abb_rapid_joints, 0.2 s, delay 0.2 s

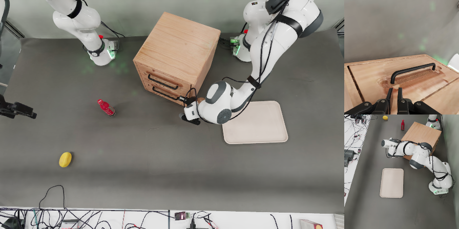R joints 0 39 -39 -100 -24 117 -3, 416 -463 148, -55 -48 -69, -9 -79 61, 12. Camera 834 -478 1046, -34 -4 -94, -1 100 -4
MoveAbsJ [0.3,38.9,-38.6,-100.5,-24.4,116.9,-3.3], vmax, fine, tool0;
g_MoveTo 12.1;

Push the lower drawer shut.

MoveAbsJ [-0.8,42.0,-37.8,-89.3,-22.0,108.8,-7.2], vmax, fine, tool0;
g_MoveTo 52.1;
